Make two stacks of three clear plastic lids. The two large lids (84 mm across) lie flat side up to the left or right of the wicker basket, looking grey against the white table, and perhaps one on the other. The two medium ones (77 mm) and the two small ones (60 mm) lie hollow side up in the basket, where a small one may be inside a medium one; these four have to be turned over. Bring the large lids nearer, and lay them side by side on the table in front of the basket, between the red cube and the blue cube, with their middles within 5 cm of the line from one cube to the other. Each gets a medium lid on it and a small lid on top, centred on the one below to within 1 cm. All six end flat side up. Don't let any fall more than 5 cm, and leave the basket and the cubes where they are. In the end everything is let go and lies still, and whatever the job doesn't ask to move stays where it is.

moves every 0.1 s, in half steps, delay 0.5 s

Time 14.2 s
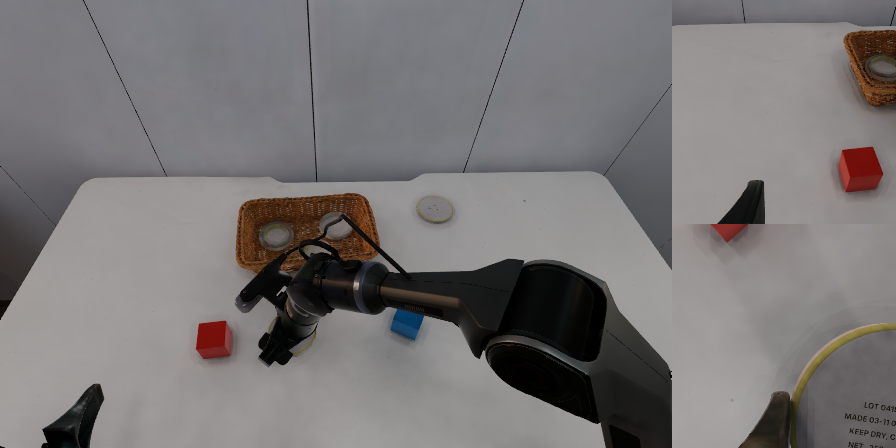C550 R481667318476596515556501583083 L428604278498549587600498503099

R484522503504496504490
R486520503504496504490
R486518503504496504490
R486516503506498504490
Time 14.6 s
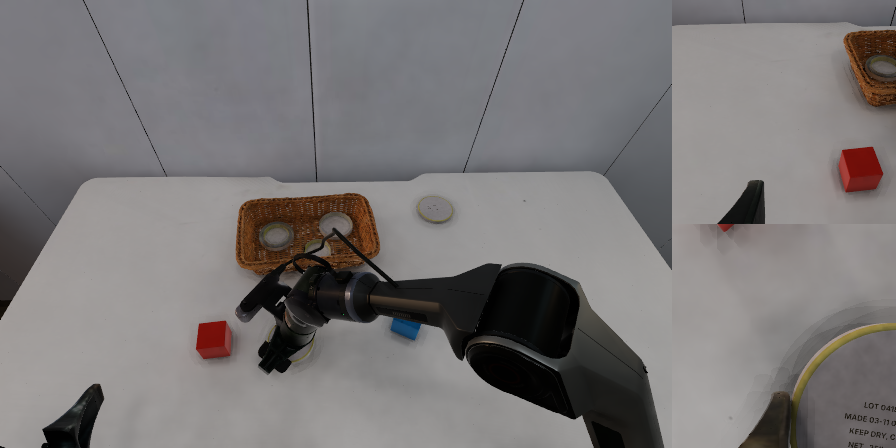C550 R480672318476596515556501583083 L428604278498549587600498503099

R486514505506498504490
R486508505504498504490
R484504503504496504490
R484500503504496504490
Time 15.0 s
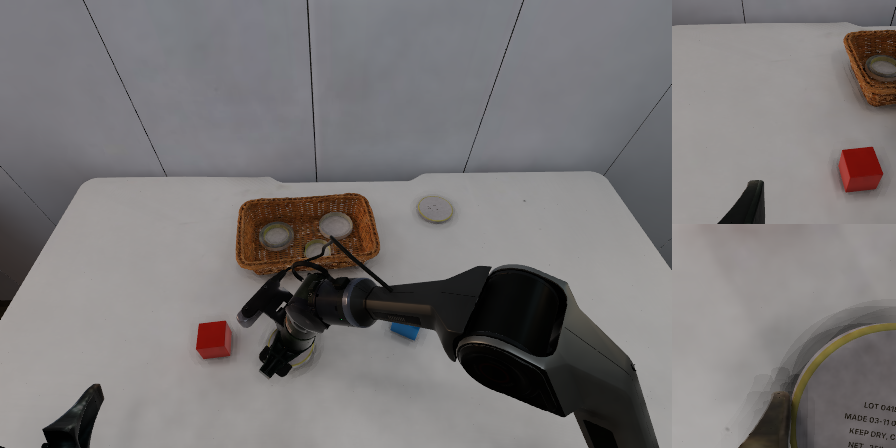C550 R480675317476596514556502583083 L428604278498549587600498503099

R484498503504498504490
R484498505504498504490
R484498503504498504490
R484496503504496504490
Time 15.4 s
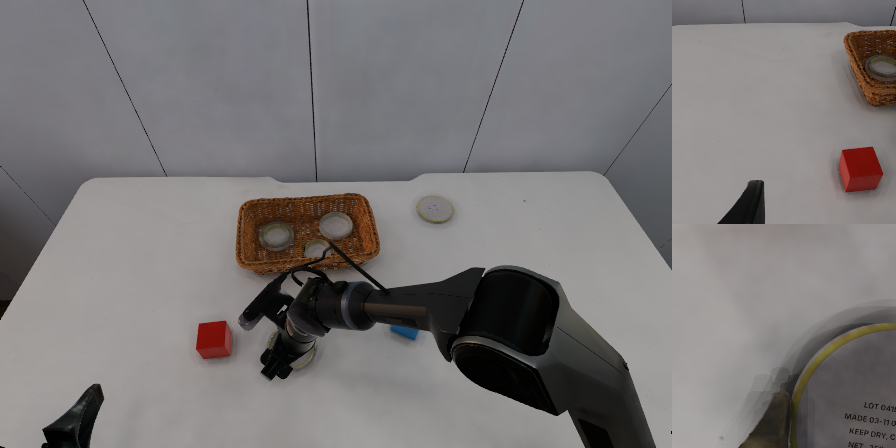C550 R481678317476596515556501583083 L428604278498549587600498503099

R488496503504498504490
R492496504
R496498504
R498498502
hold
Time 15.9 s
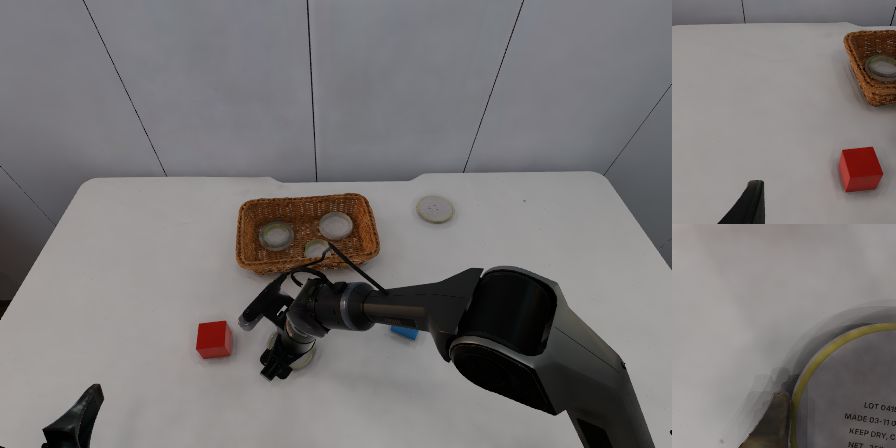C550 R480678318475596515556501583083 L428604278498549587600498503099

hold
R500498500500500500518
R500498500500500500518
R500498500500500500512
